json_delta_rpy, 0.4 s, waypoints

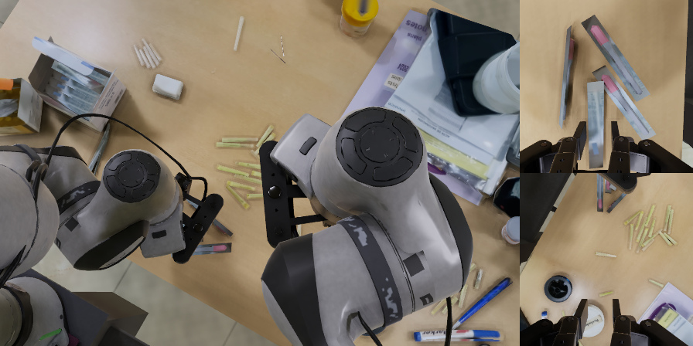R 385 -68 292, 0 0 -100, 83 55 0, 30. L 282 170 29, -2 0 -100, -100 5 2, 30. Camera 240 -39 1095, 18 10 -98, 48 -87 0

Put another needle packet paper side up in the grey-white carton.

{"left": {"position": {"x": 2.7, "y": 0.6, "z": -13.9}, "rotation": {"roll": 0.6, "pitch": 0.3, "yaw": -0.2}, "grip": 0.35}}
